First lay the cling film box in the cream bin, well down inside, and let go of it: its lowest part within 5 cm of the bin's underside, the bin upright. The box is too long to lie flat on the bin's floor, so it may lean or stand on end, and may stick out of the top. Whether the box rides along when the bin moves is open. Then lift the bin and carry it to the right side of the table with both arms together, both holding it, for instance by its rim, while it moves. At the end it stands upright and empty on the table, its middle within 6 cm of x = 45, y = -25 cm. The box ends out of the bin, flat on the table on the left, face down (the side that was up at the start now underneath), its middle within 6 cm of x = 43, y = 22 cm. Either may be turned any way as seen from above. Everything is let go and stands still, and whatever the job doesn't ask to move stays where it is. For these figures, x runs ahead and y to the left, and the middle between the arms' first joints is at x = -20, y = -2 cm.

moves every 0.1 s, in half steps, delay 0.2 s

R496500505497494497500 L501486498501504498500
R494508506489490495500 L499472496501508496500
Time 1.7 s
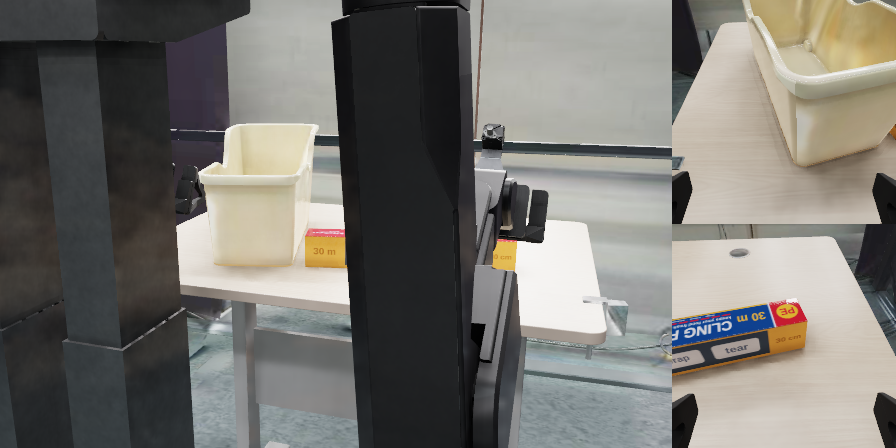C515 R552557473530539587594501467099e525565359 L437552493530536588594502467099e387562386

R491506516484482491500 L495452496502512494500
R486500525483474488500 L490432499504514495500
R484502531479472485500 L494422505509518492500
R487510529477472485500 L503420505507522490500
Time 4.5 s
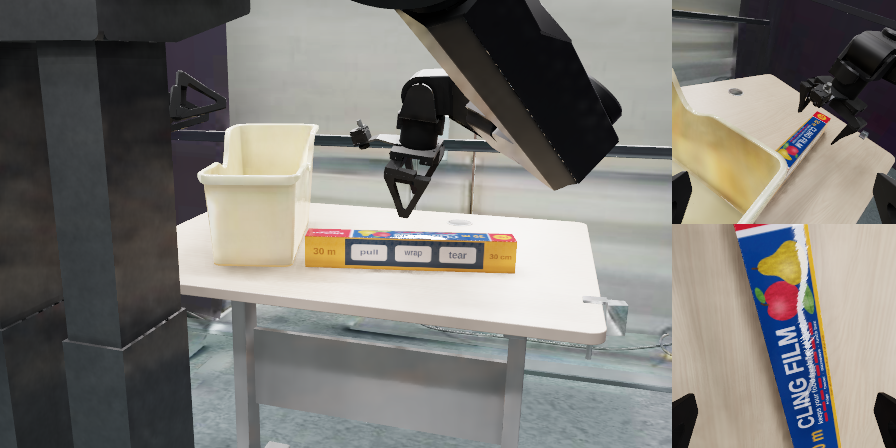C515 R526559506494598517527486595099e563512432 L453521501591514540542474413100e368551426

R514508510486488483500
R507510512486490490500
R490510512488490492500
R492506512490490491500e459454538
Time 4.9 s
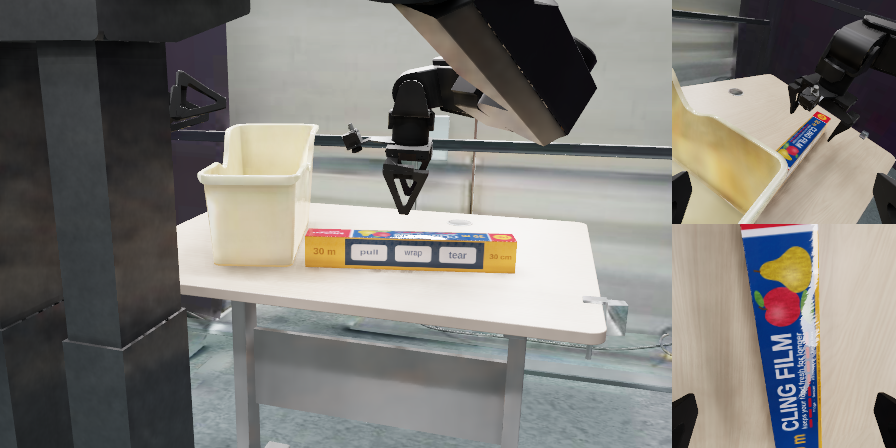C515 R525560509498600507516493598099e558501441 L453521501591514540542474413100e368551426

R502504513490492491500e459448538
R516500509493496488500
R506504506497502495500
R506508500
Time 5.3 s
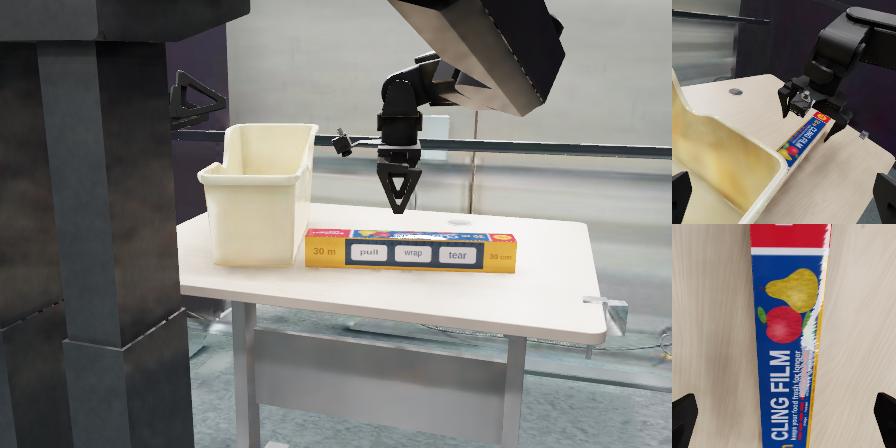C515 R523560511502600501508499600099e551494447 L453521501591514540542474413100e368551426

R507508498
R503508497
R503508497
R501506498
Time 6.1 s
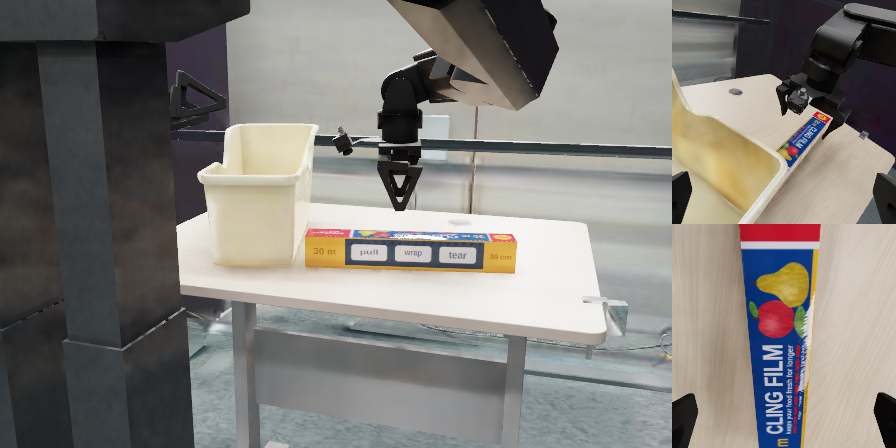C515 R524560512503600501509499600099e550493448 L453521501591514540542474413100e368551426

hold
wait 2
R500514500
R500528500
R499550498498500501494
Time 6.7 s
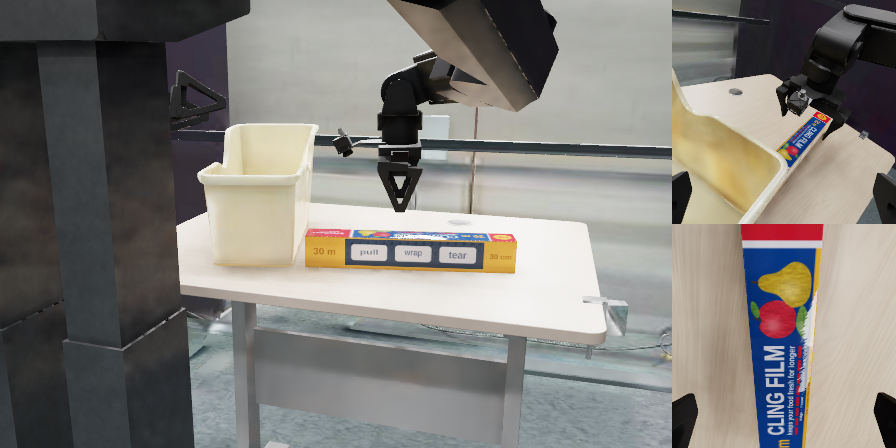C515 R524561512503600501508499600099e549494448 L453521501591514540542474413100e368551426

R499558496498502501494
R499540496
R503534497500502500495
R506530502500502500495
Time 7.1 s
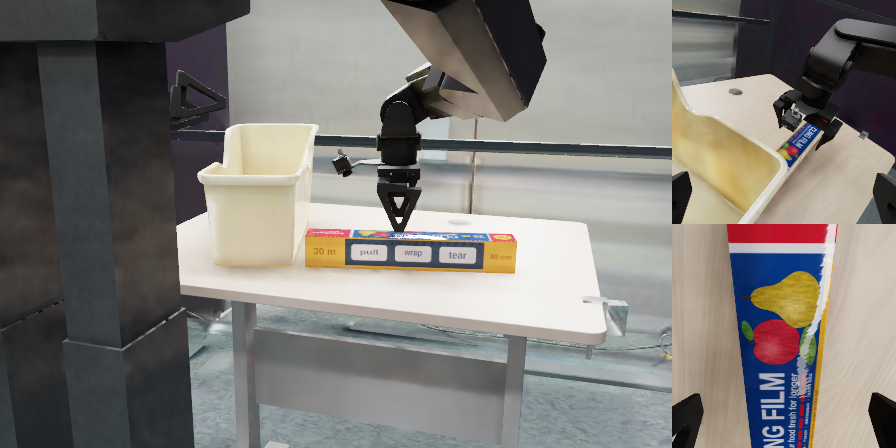C515 R523570512503600500508500600093e547496449 L453521501591514540542474413100e368551426

R503530497e485496508
R501528498
R507518498
R506512502
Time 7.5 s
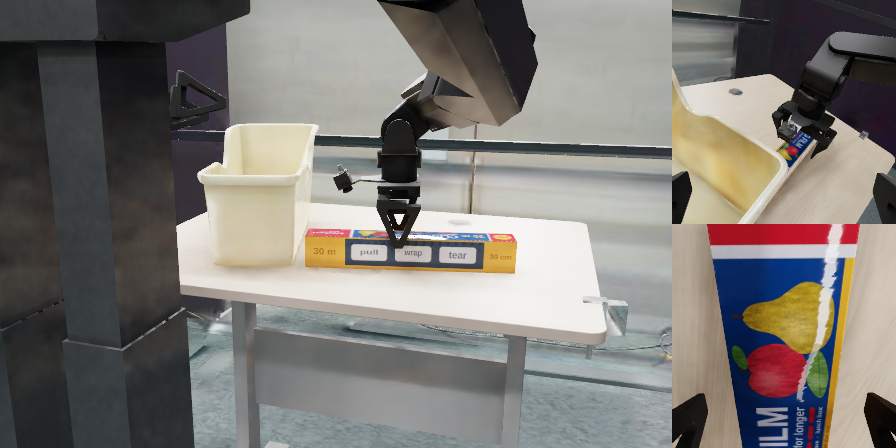C515 R523576511502600500509500600088e544497450 L453521501591514540542474413100e368551426

R504512501
R502514499
R502516499
R502514499
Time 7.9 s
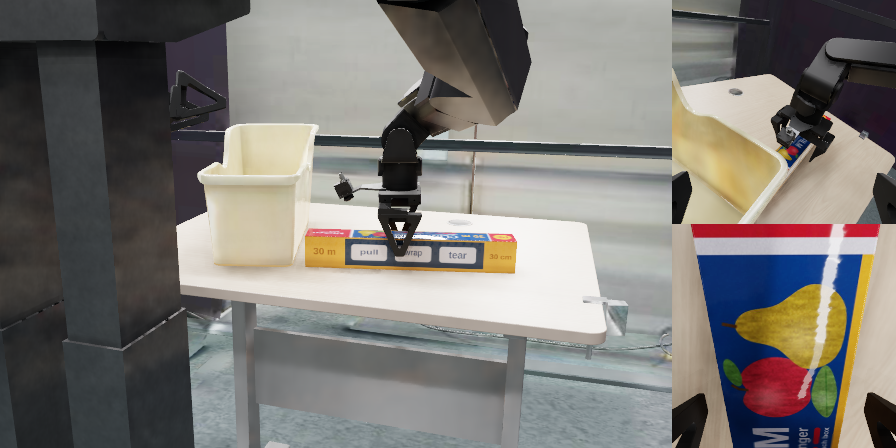C515 R524579511503600500509500600088e543498450 L453521501591514540542474413100e368551426

R502508499500500500460
R502502501500500500460
R502500501500500500460
R502500501501500498460
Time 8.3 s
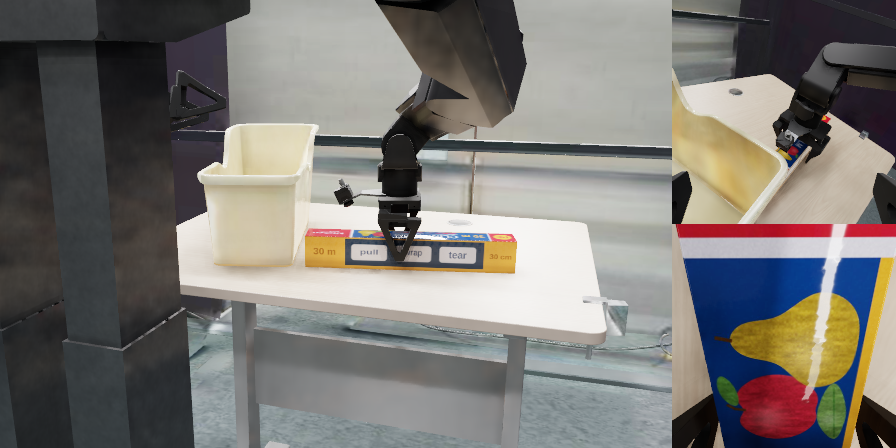C515 R524581511503600500509500600063e542498451 L453521501591514540542474413100e368551426

R502500501501500498460
R500500500500500500460
R500500500500500500460
R500500500500500500460
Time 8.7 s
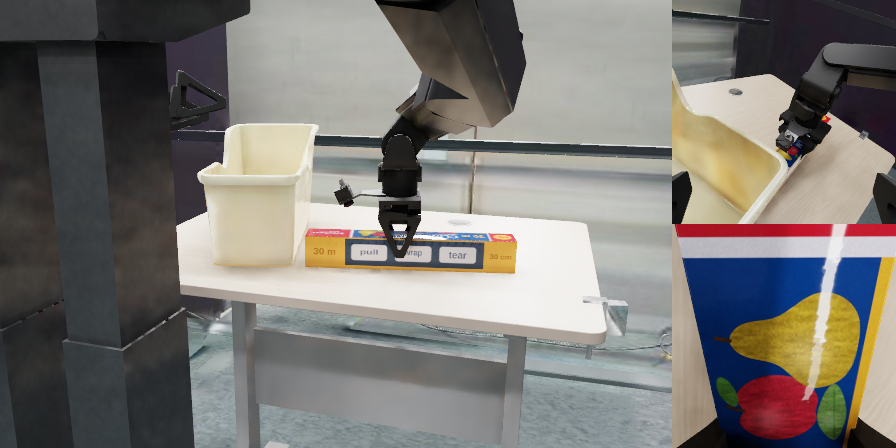C515 R524581511503600500509500600042e542498451 L453521501591514540542474413100e368551426

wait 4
R511482499499504504490
R520464498497508510490
R531444501497516518490
R550428507498524520490
R553426518500528521490
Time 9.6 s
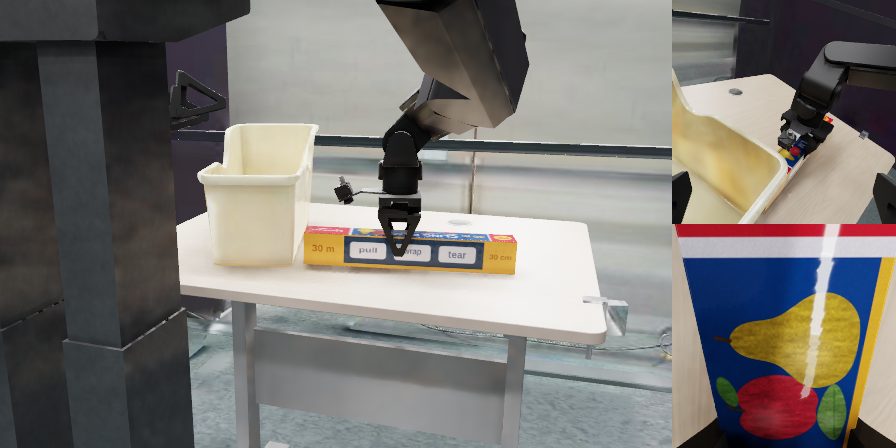C515 R524579509499600496511504599042e543498450 L453521501591514540542474413100e368551426

R547432523501532523490
R536446519499534525490
R535456515499534525490
R539458516497536522490
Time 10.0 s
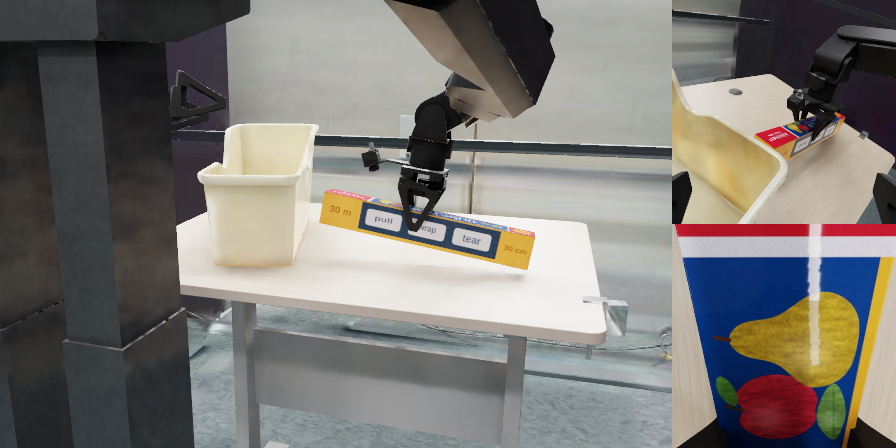C515 R530569510483598494527511596042e549495448 L453521501591514540542474413100e368551426

R539458516499536525490e514482496
R536456517499536525490
R548460513497530516490
R541458515499534523490
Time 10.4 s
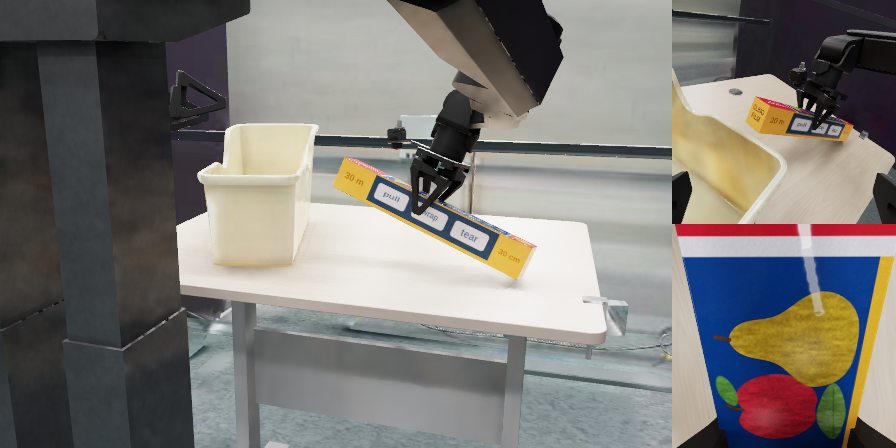C515 R533564511463593496545521587042e552495447 L453521501591514540542474413100e368551426

R536456517499536525490
R532460512500534527490 L503498503494500498500
R526464510498532527490 L508498509490502497500
R522462509500528527490e536516471 L517494514485504495500
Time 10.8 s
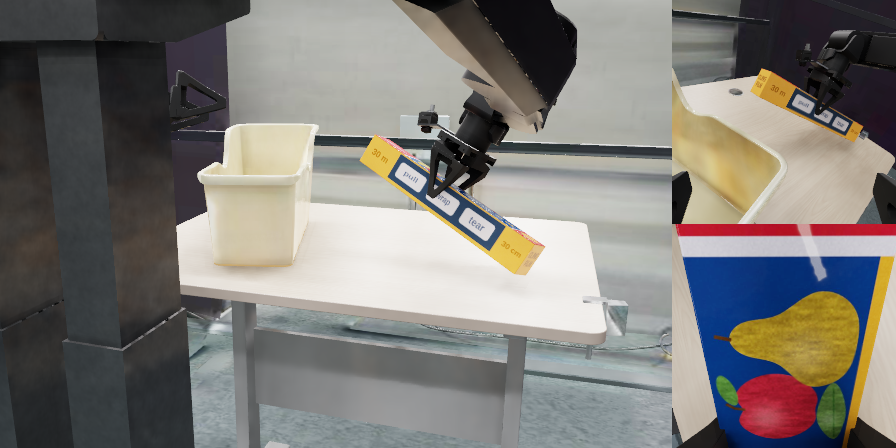C515 R540558514451587503560532573042e555495444 L453521501591514540542473413100e369551427

R514458517500528527490 L519496519479504494500
R501448523502524528490 L525494520476504490500
R494442527503522530490 L529496521472504489500
R482444530501522530490 L533494521470504489500
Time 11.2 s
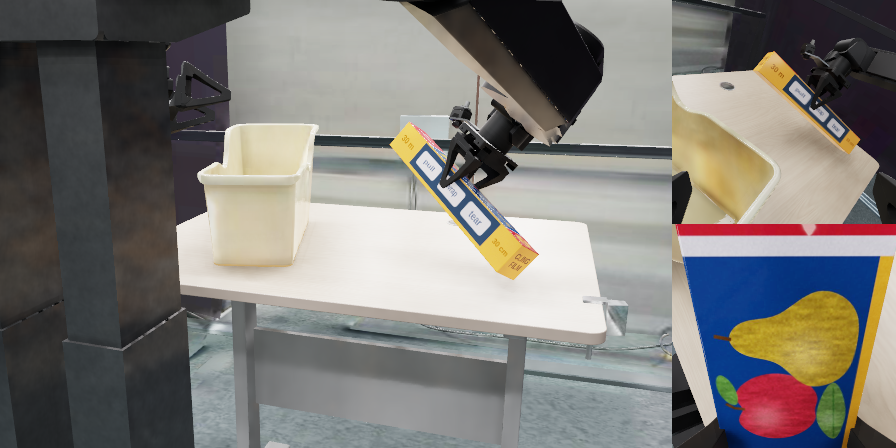C515 R544554515438578510568547556042e561499440 L455520504592515536539462416100e370550432

R478444531501522532490 L533494521470506489500
R474440532503518532490 L531492522472506487500
R475440532503520532490e506500495 L530494524472504489500
R475438534502520534490 L533496523470504489500
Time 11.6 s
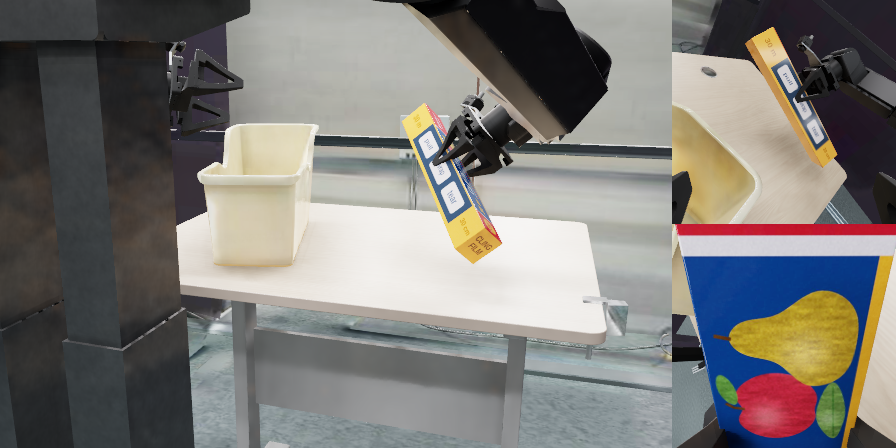C515 R540547519426564519565563541042e562501438 L460518508594516530533442425100e376550438

R476448524499514525490 L535492521470506489500
R477448528499520531490 L535494521470506489500
R472438531503520532490 L533492523471506487500
R475436528503520532490 L533494521470506489500
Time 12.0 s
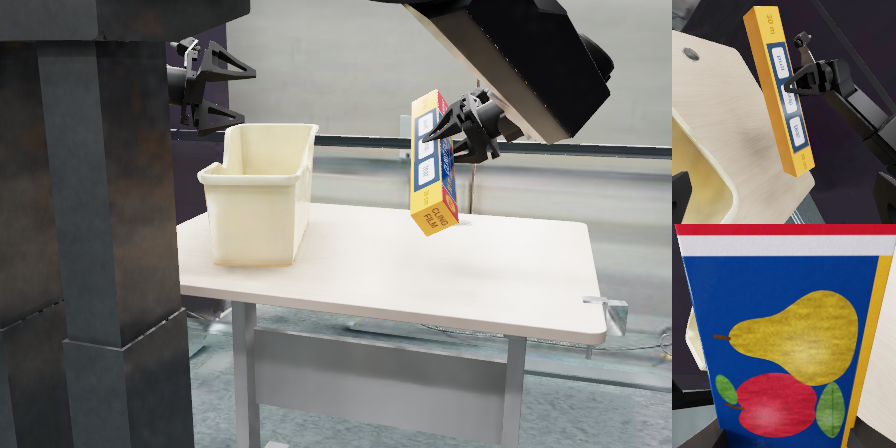C515 R536540526417548530555579528042e563503437 L465517513596516524527426439100e383549444

R477430528505518533490 L533496523470506489500
R479428529505518533490 L533492521471506487500
R478432531503520532490 L533494523470504489500
R473432527503520532490 L533492523470506489500
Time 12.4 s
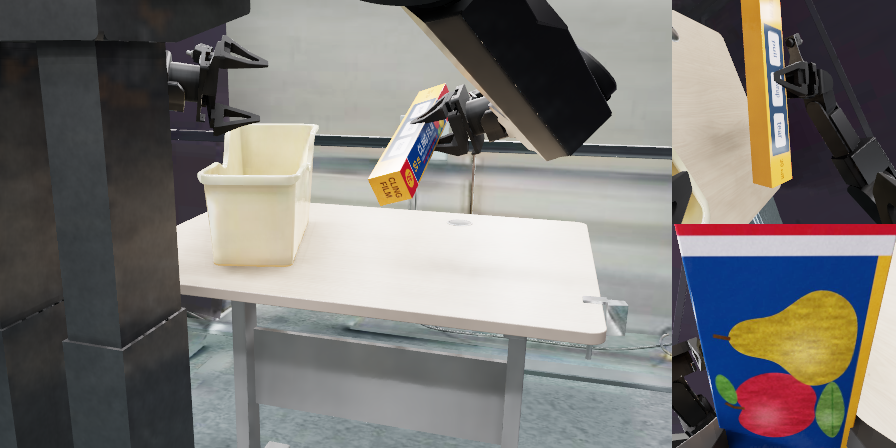C515 R531534531415531542540590516042e563507434 L470516518598513517519413455100e389548450

R472430525503518532490 L533490523470506489500
R470428524505518531490e480542492 L532492525472504489500
R472430525506516529490e472546496 L530494520474504488500
R468428517510510528490 L521496513480504490500
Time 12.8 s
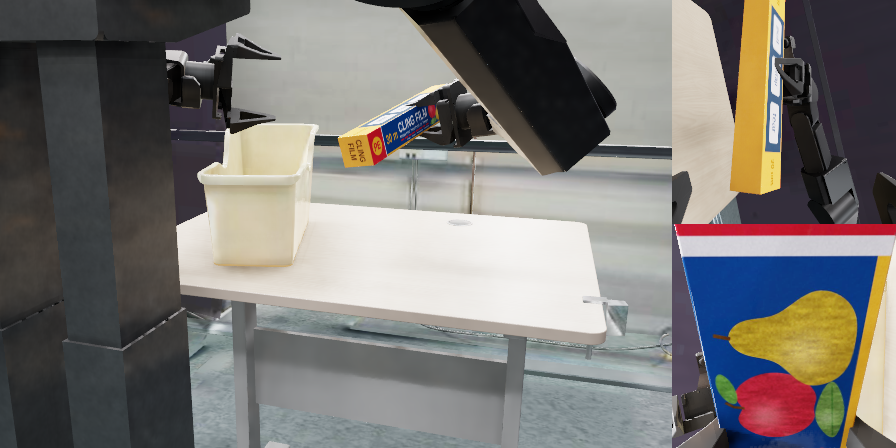C515 R528528537419517556523597505042e563512432 L475514522599510512513404474100e396546455

R473444513507506519490 L515496511485502493500e511492512
R488442513507508517490 L514496509487502494500e507490512
R491444514508508515490e480518504 L514498509490502497500
R484450510507506512490e474522504 L511500505490502497500
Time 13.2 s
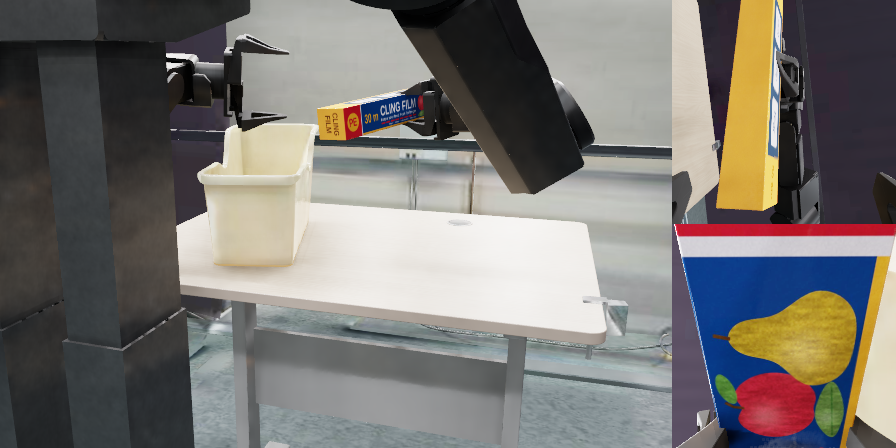C515 R524523540422506563509600502042e558519432 L479513525600505508506401486100e400545458

R484450510508504515490 L511500504492502498500
R488452507509504511490 L511498504493502496500
R495450509507508511490 L513496504491502495500
R494450506507506512490 L515496505491502495500
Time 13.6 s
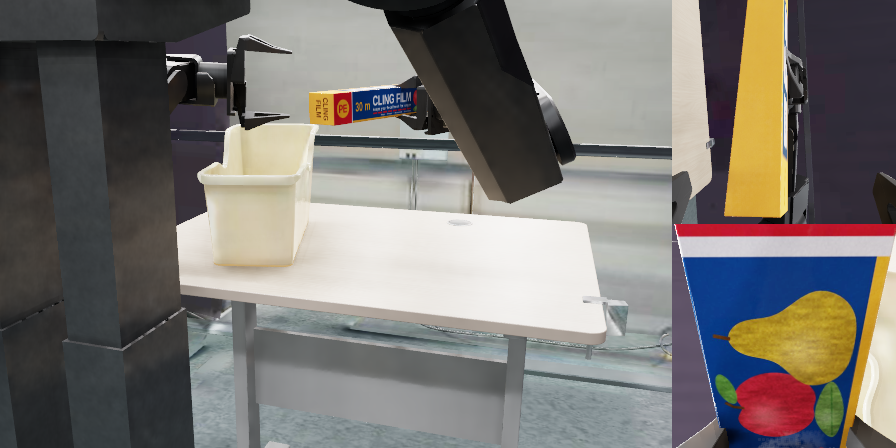C515 R522520542425502566502600500042e555522432 L479513527600505508506401491100e401543460

R491454503508502509490 L513496500495502496500
R491460501509500505490e486506506 L509496499
R498462501510500503490e488504505 L507498496
R499462502509500505490 L507498496
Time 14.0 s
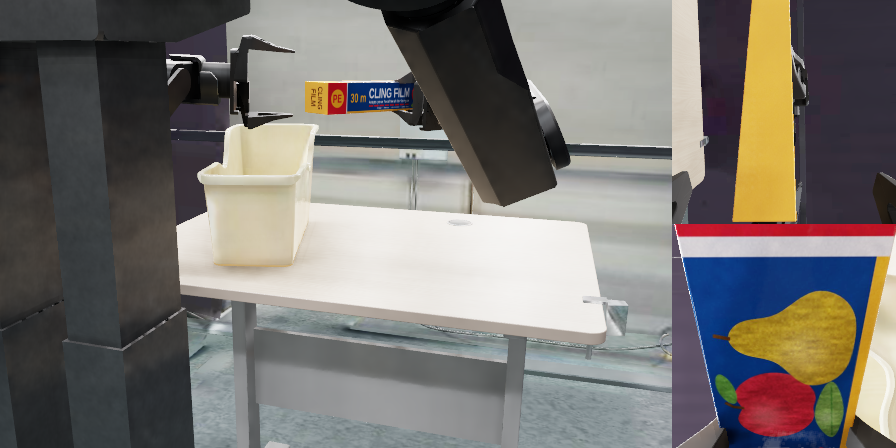C515 R521519543428499569498600499042e554523432 L480513528600505507505400495100e402543461

R498464499508500502490 L507498496
R500464500508500502490 L507498496
R502468501508500502490 L507498498
R503480503
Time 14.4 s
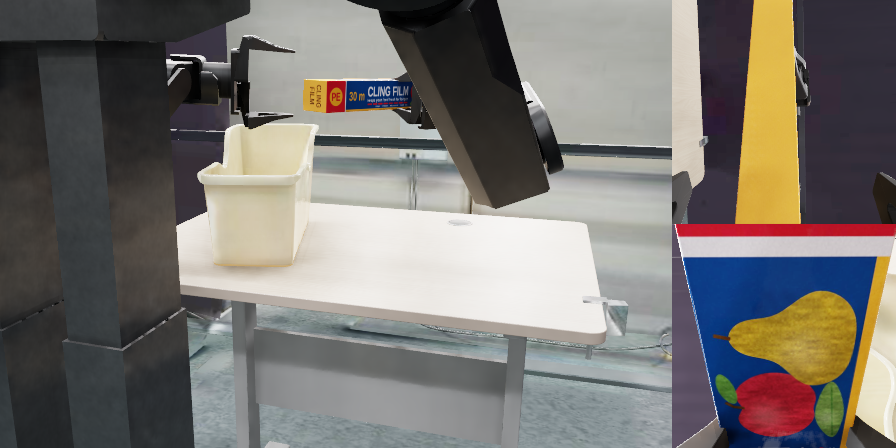C515 R521517543428498569497600501042e553524432 L481513528600504507505400496100e402543461

R499486502
R498490501
R498494501
R498496501
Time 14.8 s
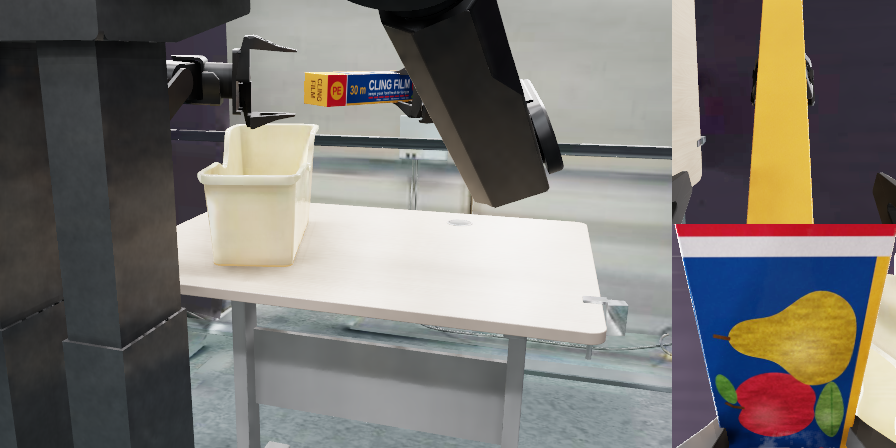C515 R521515543428495569496600503042e553524432 L481513527600504507504400496100e403543461

hold
hold
hold
hold
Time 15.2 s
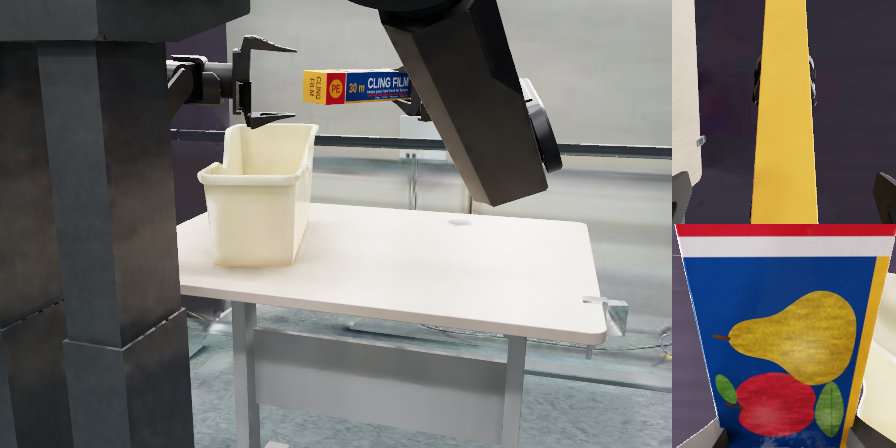C515 R521514543428495569496600503042e552524432 L481513527600504507504400496100e403543461

L515500498
L530500499499500498500
L555502498499502498493
L571506499498500499493
L580508499499500502492
L578508497
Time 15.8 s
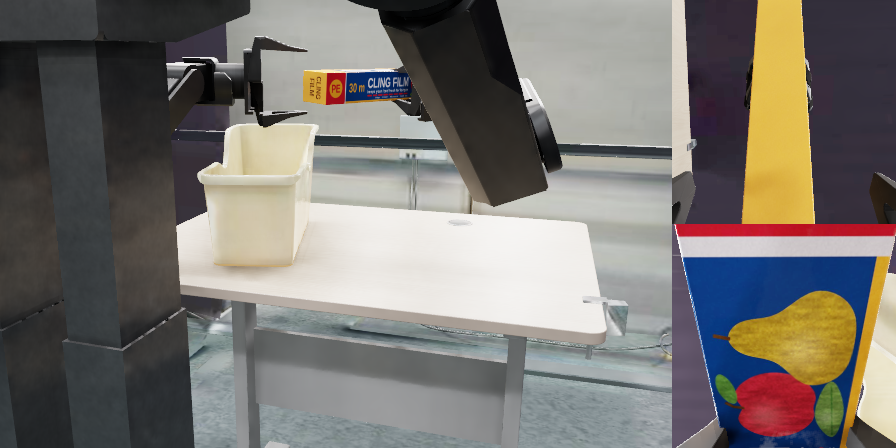C515 R521514543428495569496600503042e552524432 L488512528600501507501400497094e408543461

L561508500499500502495
L546508499
L523510501499500502460
L508508500501500502460
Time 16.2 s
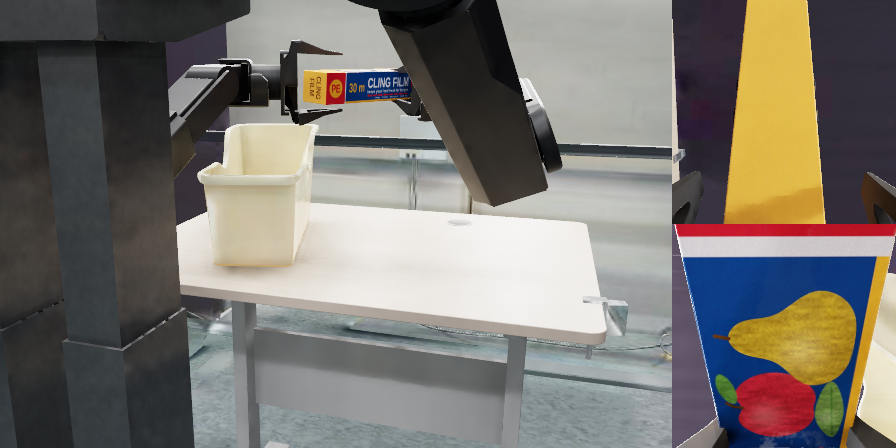C515 R521514543428495569496600503042e552524432 L501512527600500507500400498086e416542463

L502506501501500502460
L500504500501500502460
L500504500501500502460
L500504500501500502460
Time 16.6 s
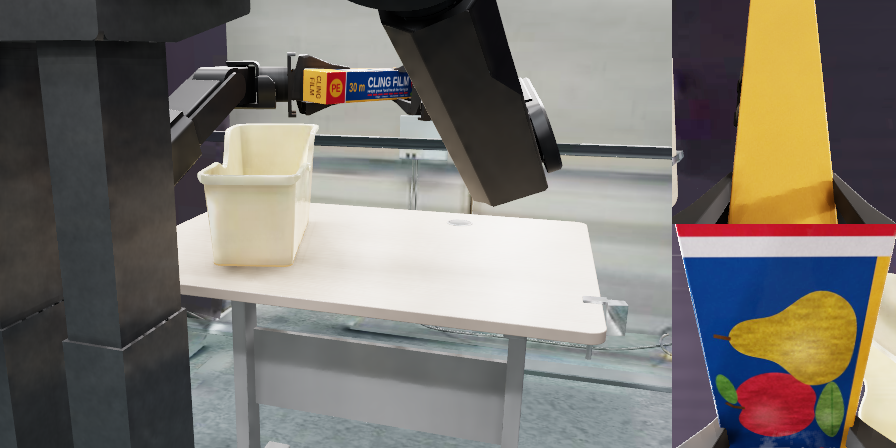C515 R521514543428495569496600504042e552524432 L503513528600500507500400498048e418542463

L500504500501500502460
R500504500499500498539
R500504500499500498539
R501502498500500500535e494506500
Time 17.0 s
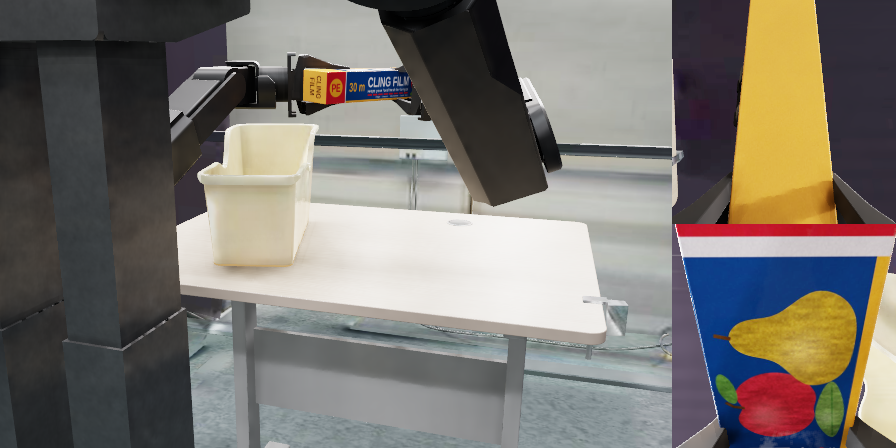C515 R521514543428495569496600504043e552524432 L503513528600500507500400498048e418542463

R501506498498500499514e492506500 L498494499
R499506498 L496490499
R496506499 L496490499
R496504499 L498490499
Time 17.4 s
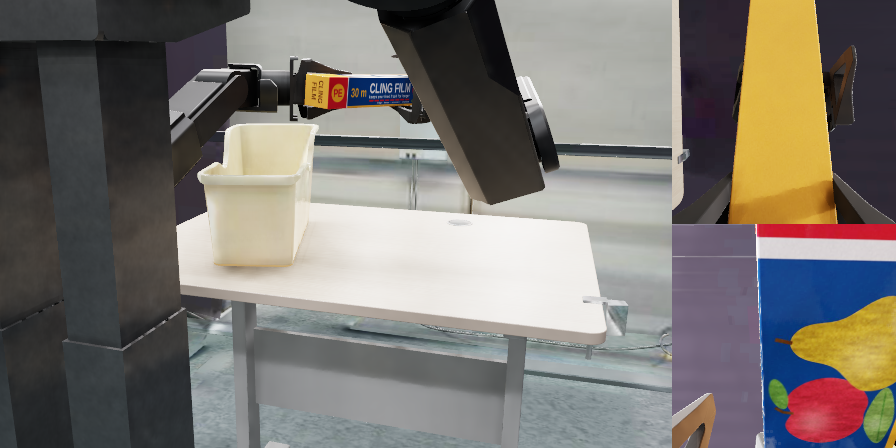C515 R522512544428495570496600504079e552524433 L504515528600502507502400499048e418542463

R498506499 L499492498
R512506489 L498492499
R529508480 L498494499
R552508466 L492498500505498504490
R576508456 L484498497508496509490
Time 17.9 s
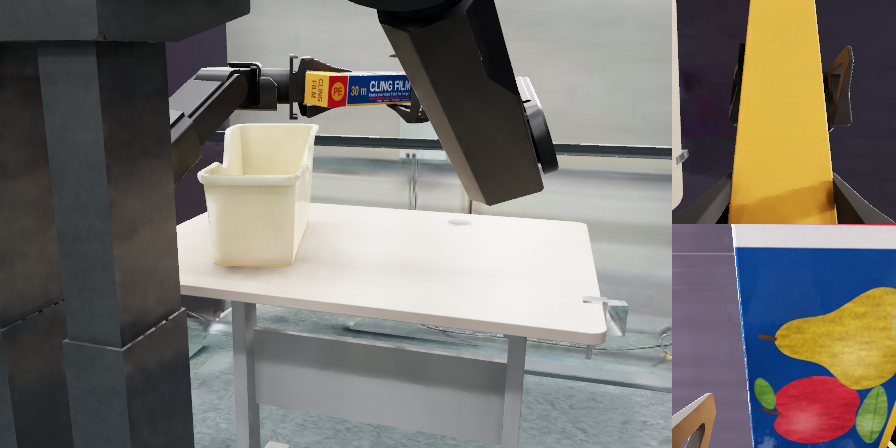C515 R520512543427495568496600504079e552524432 L504514527600502507502400498048e418542463

R566506468 L486500498508498509490
R552506472500502492500 L474506496514496515490
R543508467500500487500 L466510494520492523490
R532514470498502479500e523506474 L455504490525490527490
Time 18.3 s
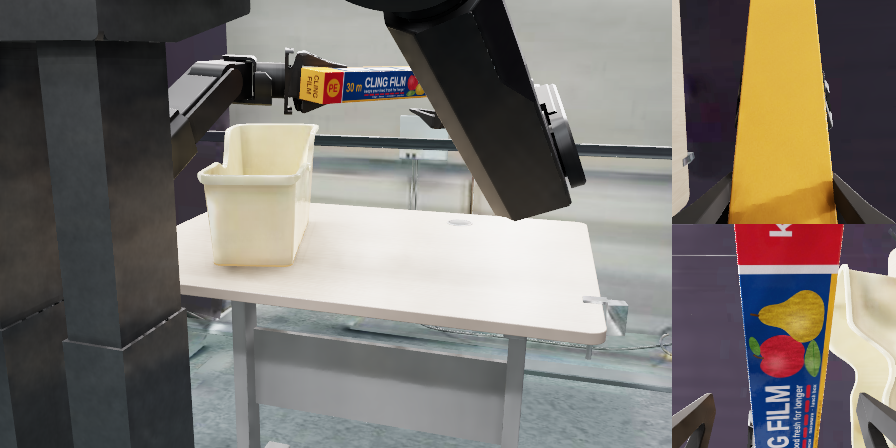C515 R530514536428496569497600504079e558527426 L502513527600505509505400494048e415541463

R528528477497502470500e524502476 L453500490527490527490
R507520485499500470500 L454500488527492527490
R497518491498500466500 L454500486527492527490
R495520490497500463500 L454504488527492529490
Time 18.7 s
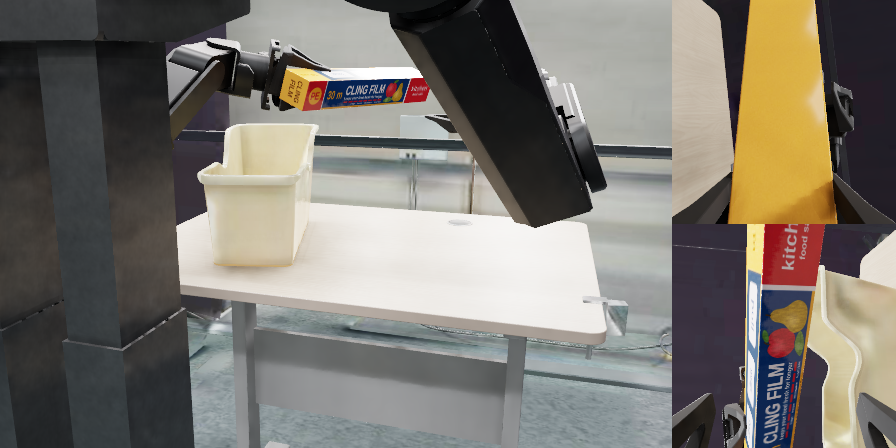C515 R534517532428507569512599503079e561527422 L493513526596520517523405479048e406540464

R499522491497500463500 L454502488527492529490
R494520492497500463500 L454504488527490529490
R494516494497500463500 L452502487527490527490e451490496
R487510496498498464500 L454504488527492529490
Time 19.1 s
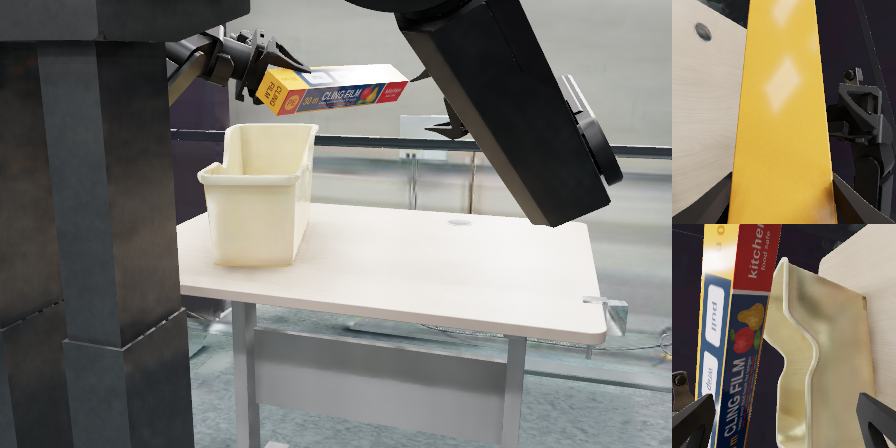C515 R532522530432526568535594500079e564525421 L484513525590534528543417465048e396538465

R484510497498500464500 L454508488522492530490
R477514499498500464491 L453510490521492534490
R471514499498498464491 L450506491521490534490
R468514501497498463488 L452504492521490534490
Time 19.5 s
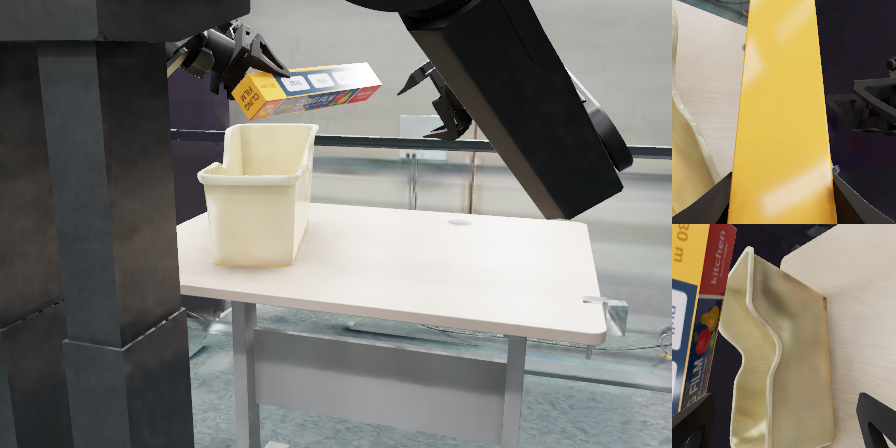C515 R528526530440543568557582498077e565522422 L474514523579546540561434455048e386534465

R463512503498498464494 L454496492522490532490
R459512504498498464490e484488526 L454494494522490532490
R453514504498496466493e479490529 L454496494522490532490
R444514504499494470490 L454498494520492531490
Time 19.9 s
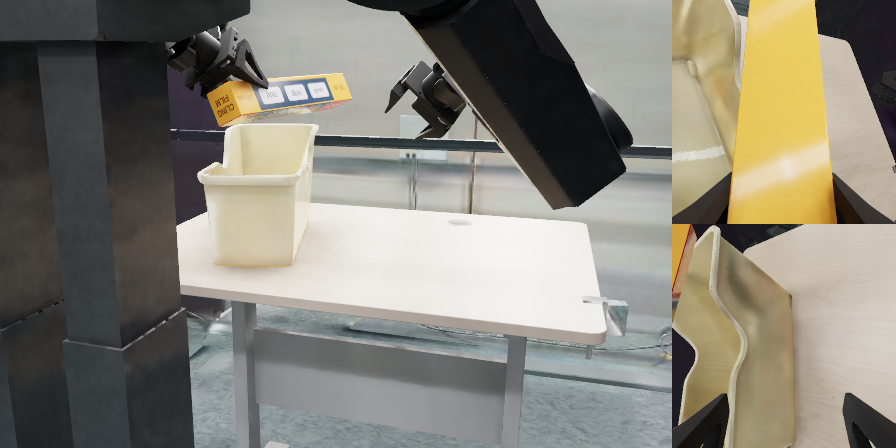C515 R524531530455559567576564495062e565519425 L465516521564557552577456453048e377528466

R459512504499496470494 L459498496518492529490
R474506503498498479500 L469496499514492521490
R479504502499498483495 L475494501512494516490
R483504501499498483494 L477494501512494516490
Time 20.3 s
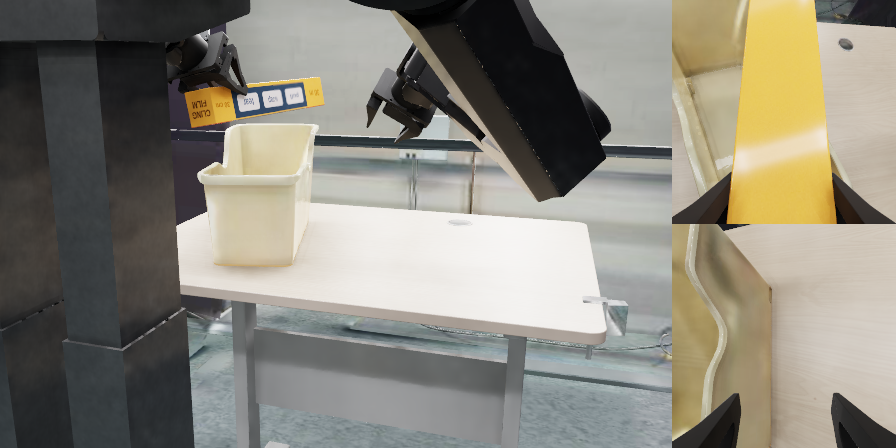C515 R516534531467568566588548495050e561517430 L456517520548562562586479454048e371521467

R483506501498498485500 L475494505510494514490
R484502504500498487500 L479494506509496511490
R489500503499500489500 L482494505508496509490e483468507
R489502503499500489500 L481494507510494509490e483462509
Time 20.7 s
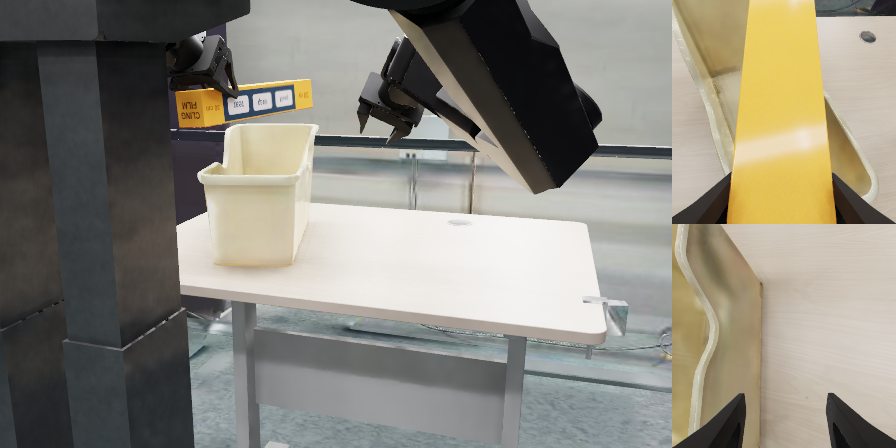C515 R513535531473571565592539495045e559515433 L453518519541563566589489455048e368517468

R489502503499498489500 L477492506511494512490
R487504502499498489500 L480494504509496511490
R493500502500500494500 L488496505505498506490
L491492510506496502490
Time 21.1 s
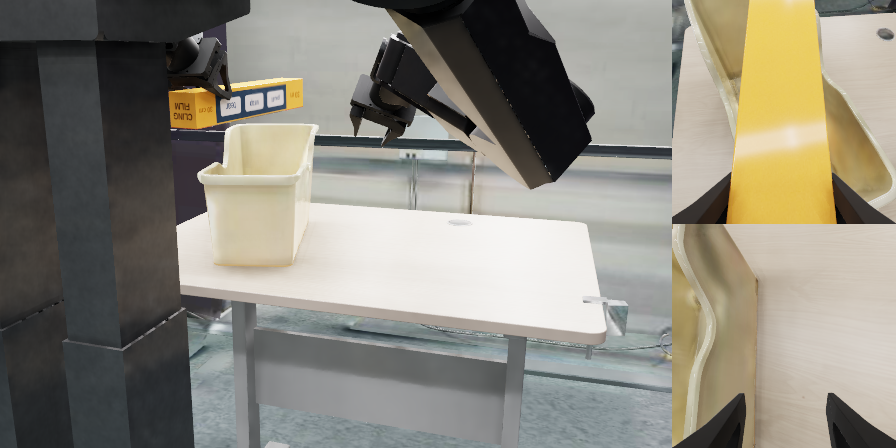C515 R511536531478573564594533495045e558514435 L450518518535563569590497457048e366513469

L493488510506496500490
L493490508
L493492508
L493492510
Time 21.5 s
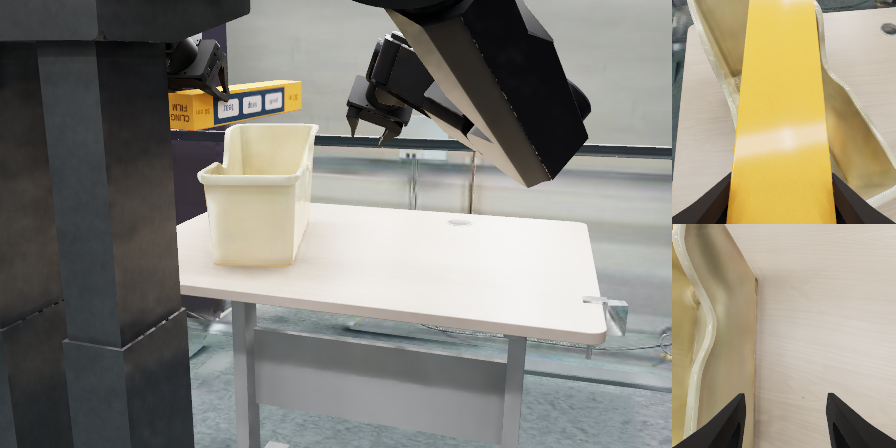C515 R510536531479574564595532495045e557514436 L450518518534564569590498457048e365512469

L493494508
L496496507
L496498505
L497502503
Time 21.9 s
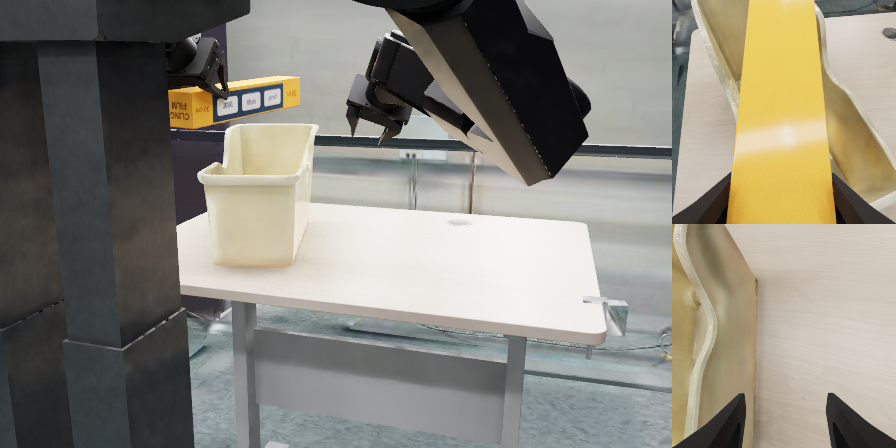C515 R510536532479574564595531495045e557513436 L449517519534562571590499457048e365512469

L497502503
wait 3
L506510502493496502490
L512518502486494504490
L528530504479492506490
L543536503473490506490e557472547
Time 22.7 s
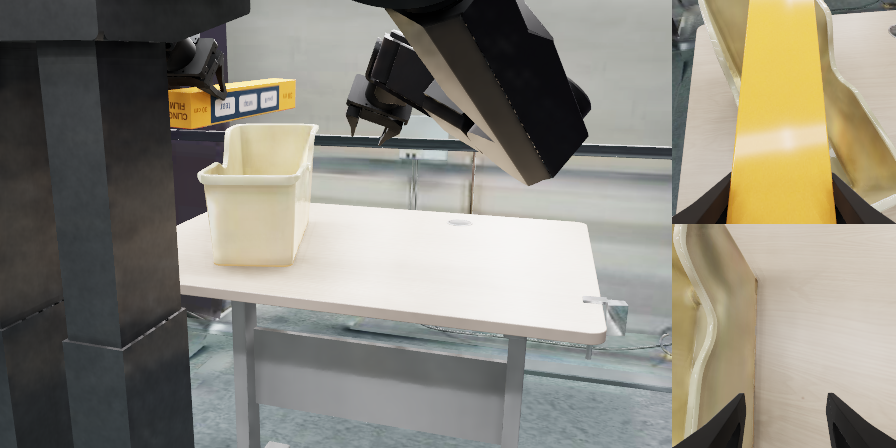C515 R510536532479574564595531495045e557513436 L448518519531565570592500460048e366511470

L549544503468488509490e567462554
L543544505467488513490
L544548507468484509490
L544552505466484508490
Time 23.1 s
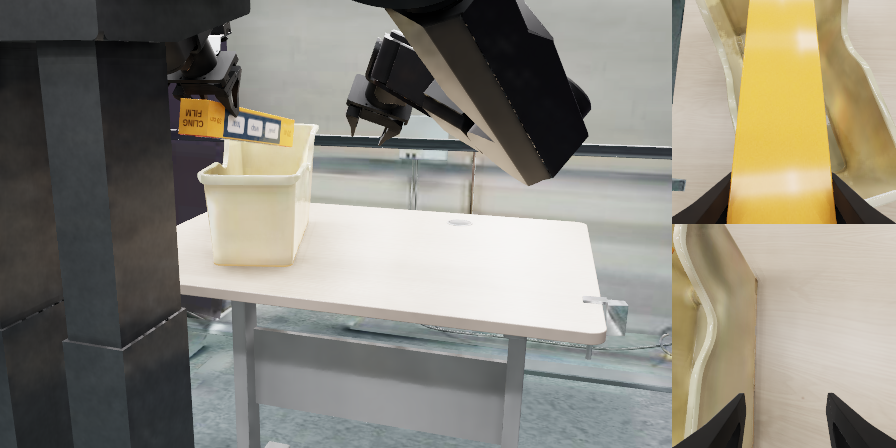C515 R510536532479574564595531495045e557513436 L453526519520579558595498469048e375506477

L543548505468488509490
L535542509474488511490e562458531
L528542504477490508490e550474522
L522540503485494508490
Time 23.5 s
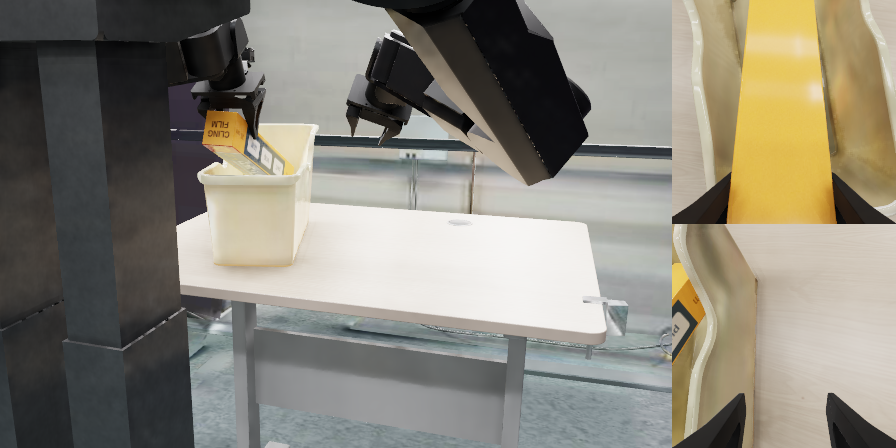C515 R510536532479574564595531495045e557513436 L460535520510591540598498480048e386500484

L517532499489496503490
L516526496491498501490
L513520491494500500528e513492504
L512516489494502500528e509490505
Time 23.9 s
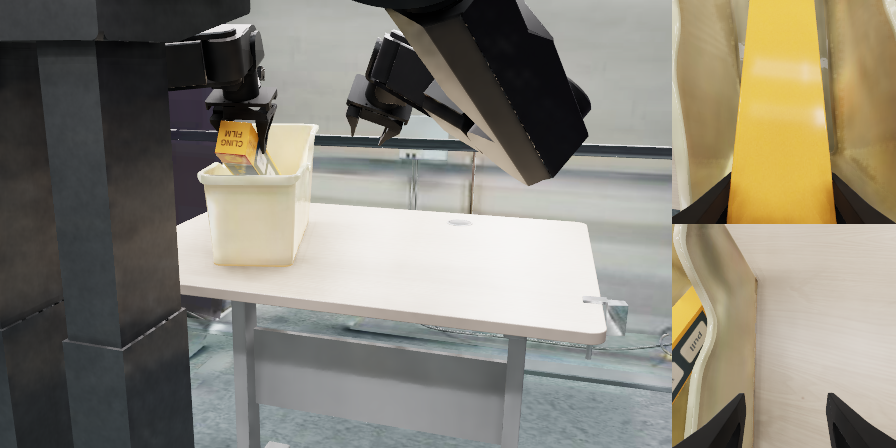C515 R510536532479574564595531495045e557513436 L462540522504594534599501485048e392497487

L507506490498504501526
L507506492496502499507
L505512489
L506512487
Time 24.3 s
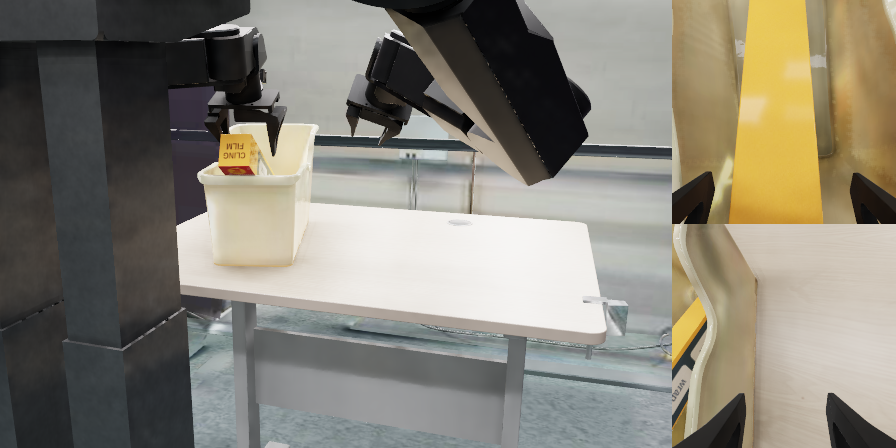C515 R510536532479574564595531495045e557513436 L463541522505594533599500486075e393496487

L505512489
L505492497
L503472503
L495448517503498497500
L484432533511496493500e477440506
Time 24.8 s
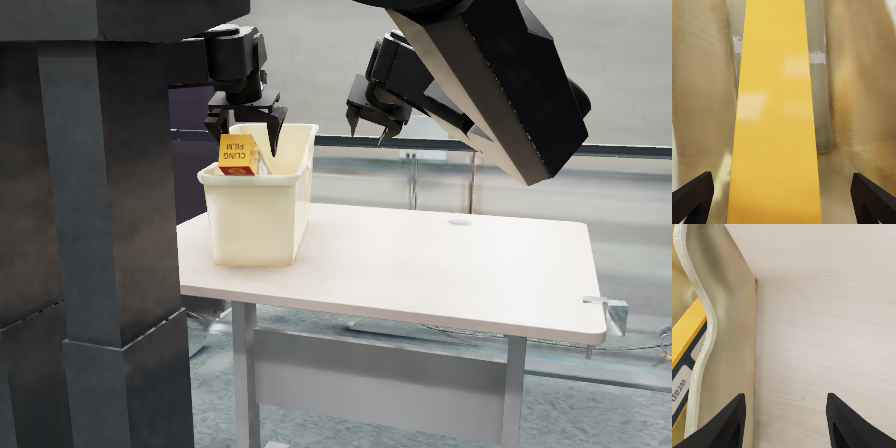C515 R510536532479574564595531495045e557513436 L463541521505595530599500485075e393495487

R485504502 L460450534517492486500e448466492
R468506503 L429462541526488485500
R437510502 L423496527521488479496
R418510502 L430522516519490479500
